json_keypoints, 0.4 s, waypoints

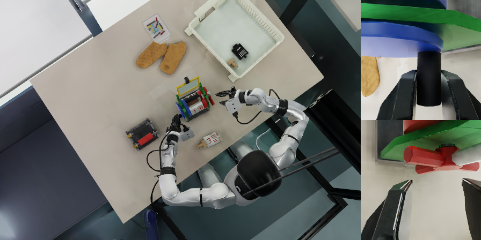R 323 -94 121, 48 59 -65, 84 -8 54, 33. L 362 98 60, 64 -63 -44, -54 5 -84, 16. Camera 188 191 1474, 11 -7 -99, -55 -84 0
{"right": {"points": [265.5, -165.1, 198.6, 300.7, -91.9, 106.4, 345.1, -96.3, 135.2]}, "left": {"points": [285.9, 174.2, 112.6, 352.5, 99.1, 44.4, 371.9, 97.5, 74.6]}}

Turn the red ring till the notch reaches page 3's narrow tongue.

{"right": {"points": [231.1, -159.0, 170.8, 297.2, -87.3, 95.7, 328.3, -90.1, 140.0]}, "left": {"points": [307.3, 174.2, 106.0, 374.7, 98.5, 40.0, 391.5, 96.9, 66.2]}}
